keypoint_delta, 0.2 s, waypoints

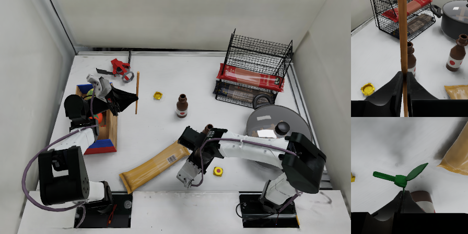R 109 901 328, -13 99 6, -80 -14 58, 0. L -144 706 479, 91 -9 40, 40 0 -92, 6. Camera 951, 1 87 49, 100 -1 0

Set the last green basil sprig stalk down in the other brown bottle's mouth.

R500510502497500501504501496 L500500500498500506502500495
